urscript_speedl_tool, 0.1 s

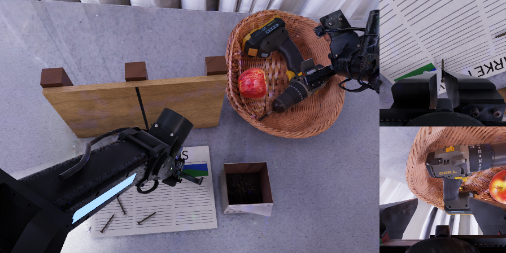R 309 581 430, -9 77 63, -91 19 -36, 83. L -42 685 207, 9 98 21, -92 0 40, 5. Camera 709, 1 91 42, 100 -1 0

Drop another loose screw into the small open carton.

speedl(in_tool([0.000, 0.000, 0.000, 0.00, 0.00, 0.00]), a=5) # right
rq_move(0) # right
speedl(in_tool([-0.057, -0.160, -0.207, 0.15, -0.04, -0.41]), a=5) # left
rq_move(255) # left
